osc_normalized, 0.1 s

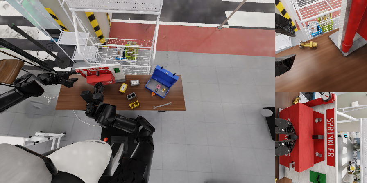R 466 48 217, 91 13 -39, 14 -99 0, 10. L 574 312 112, 48 -16 -86, -78 38 -50, 47. Camera 240 -253 854, 26 0 -97, 2 -100 0

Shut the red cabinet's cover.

[0.025, 0.003, 0.005, -0.003, 0.017, 0.002, 0.90, 0.000, 0.000, 0.000, 0.000, 0.000, 0.000, 0.04]
